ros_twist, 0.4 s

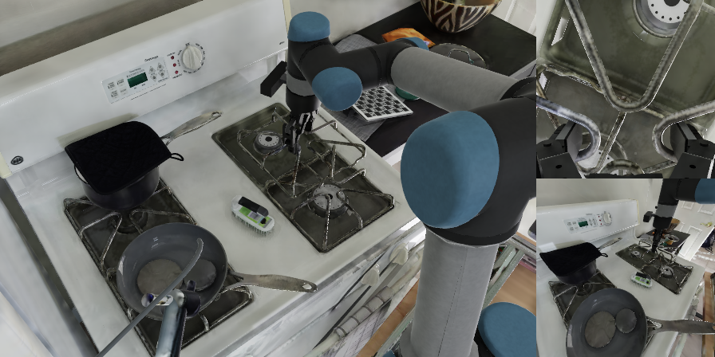R 575 -28 103, 0 0 -100, 41 -91 0, 64. Camera -31 521 921, 52 -39 -76, -60 -80 1

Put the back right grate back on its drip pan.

twist: {linear: {x: 0.154, y: 0.001, z: -0.025}, angular: {x: 0.00, y: 0.00, z: 0.00}}
gripper: {position: 0.024}
